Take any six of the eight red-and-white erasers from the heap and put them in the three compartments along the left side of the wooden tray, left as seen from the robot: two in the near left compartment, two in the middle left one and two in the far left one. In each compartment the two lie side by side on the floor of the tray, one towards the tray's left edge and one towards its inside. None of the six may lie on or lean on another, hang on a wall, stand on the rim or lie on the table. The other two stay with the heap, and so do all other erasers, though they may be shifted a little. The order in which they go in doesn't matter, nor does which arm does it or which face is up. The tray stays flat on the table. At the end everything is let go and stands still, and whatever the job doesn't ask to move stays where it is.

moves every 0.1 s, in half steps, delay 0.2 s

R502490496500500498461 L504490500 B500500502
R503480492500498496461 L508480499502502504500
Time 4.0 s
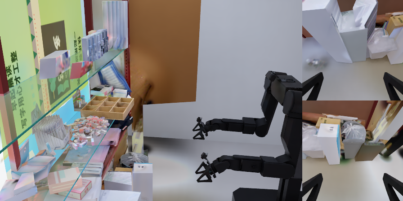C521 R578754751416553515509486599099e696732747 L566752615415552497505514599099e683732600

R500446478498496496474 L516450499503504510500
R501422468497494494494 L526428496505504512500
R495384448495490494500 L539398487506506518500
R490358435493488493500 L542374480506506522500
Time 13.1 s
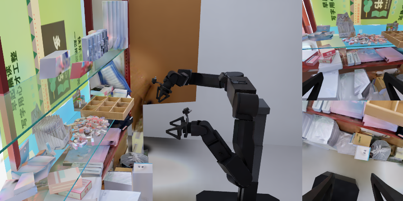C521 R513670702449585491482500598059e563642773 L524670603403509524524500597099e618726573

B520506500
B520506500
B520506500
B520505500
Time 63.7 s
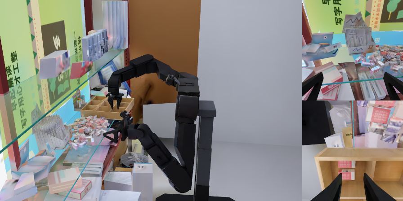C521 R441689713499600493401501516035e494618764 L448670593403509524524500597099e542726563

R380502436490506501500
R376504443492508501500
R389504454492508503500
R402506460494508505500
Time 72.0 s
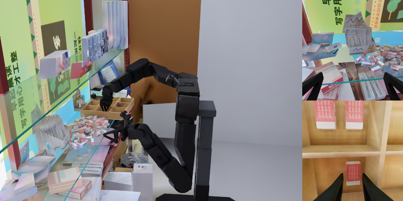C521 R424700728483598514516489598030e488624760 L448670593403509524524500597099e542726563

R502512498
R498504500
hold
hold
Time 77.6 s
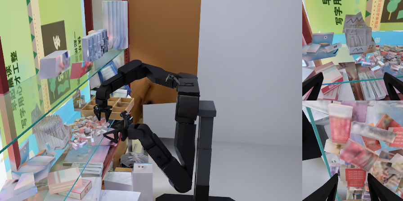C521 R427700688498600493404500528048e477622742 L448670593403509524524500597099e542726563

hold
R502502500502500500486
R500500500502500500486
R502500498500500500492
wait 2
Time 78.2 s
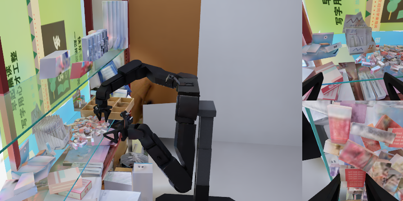C521 R427701688498600493404500528039e477622742 L448670593403509524524500597099e542726563

hold
R502488500500500500506
R500476500
R500448502
R498424500
R490414523497496506500
R486424545497494506500
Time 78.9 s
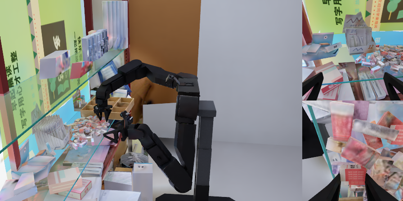C521 R428698688500600495404502528038e478621743 L448670593403509524524500597099e542726563

R481452588496496504500
R473468613496496504500
R468478625497498506500
R468484621496500504500
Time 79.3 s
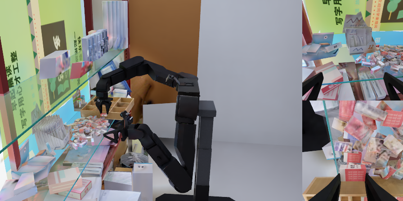C521 R428690698501600495402502519038e481617747 L448670593403509523524500597099e542726563

R475490588498502504500
R481496560498504504500
R494498525
R493496511
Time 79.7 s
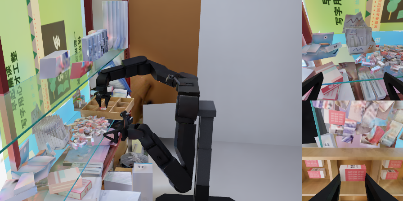C521 R424688718499600495401500516038e485618754 L448670593403509524524500597099e542726563

R494492505
R496492504
R496494502
R496494504
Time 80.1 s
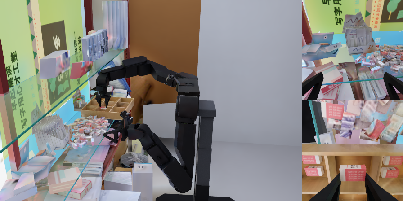C521 R423689719499600495401500516038e486619755 L448670593403509524524500597099e542726563

R498496504
R498498504
hold
hold
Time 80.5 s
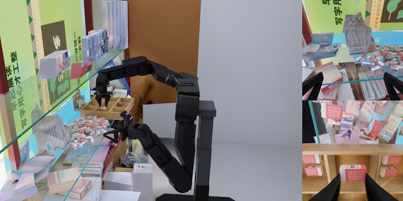C521 R423688719498600494401500516038e486619755 L448670593403509524524500597099e542726563

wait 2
R502518500
R502536498
R506552497
R506554497
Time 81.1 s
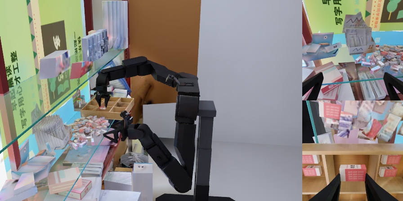C521 R422690720497600494401499517038e486620755 L448670593403509524524500597099e542726563

R504546498
R504538498
R502524498
R502512496
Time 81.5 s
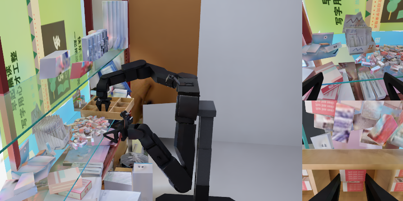C521 R423700720498600494401499516038e484625756 L448670593403509524524500597099e542726563

R500502496500500500514
R500500498500500500510
R502502498500500500506
hold
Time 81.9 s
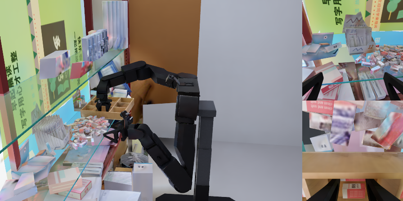C521 R423702720498600493401500516045e484627756 L448670593403509524524500597099e542726563

hold
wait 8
R500490500
R500480500
R498452498
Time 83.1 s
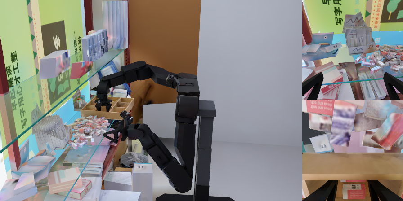C521 R423702720498600494401499517048e484627756 L448670593403509524524500597099e542726563

R498426498
R496392504495498506532
R503382508491500507532
R518390519482502506520
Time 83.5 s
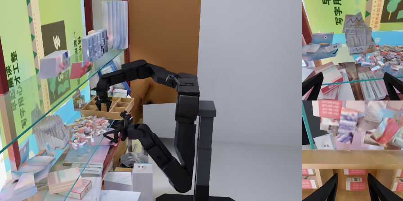C521 R424695719500600492401501516054e485624756 L448670593403509524524500597099e542726563

R528396522476500506500
R532418525475500508500
R530432522475500508500
R525458508480500506500
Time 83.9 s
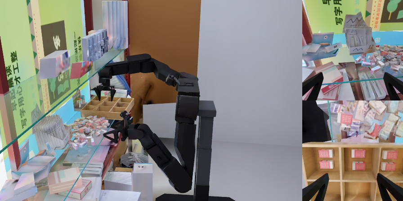C521 R428677722497598479401501517079e493616762 L448670593403509523524500597099e542726563

R514468501486500505500
R506476496492498505500
R500478496
R498480496
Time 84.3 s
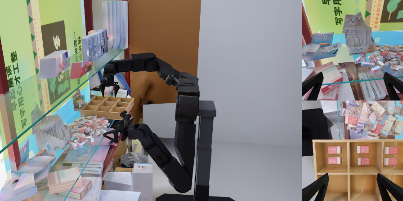C521 R433672725496595468402502518079e500615769 L448670593403509524524500597099e542726563

R498482496
R498480496
R498482496
R498482496
R500488496
R500494498
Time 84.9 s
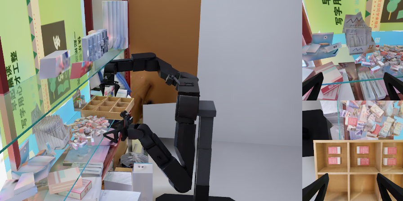C521 R433671725495595468402501517079e500615769 L448670593403509524524500597099e542726563

hold
hold
hold
hold
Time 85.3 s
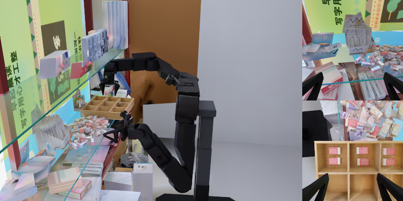C521 R433670724494594467401500517079e501614769 L448670593403509524524500597099e542726563

hold
hold
hold
hold
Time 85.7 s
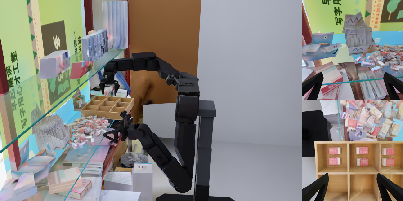C521 R433670724494594467401500517079e501614769 L448670593403509524524500597099e542726563

hold
hold
hold
hold
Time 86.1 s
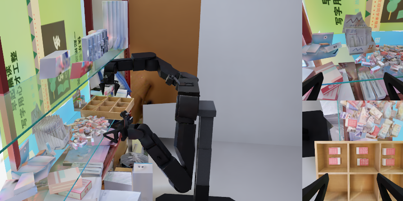C521 R433670724494594467401500517079e501614769 L448670593403509524524500597099e542726563

done
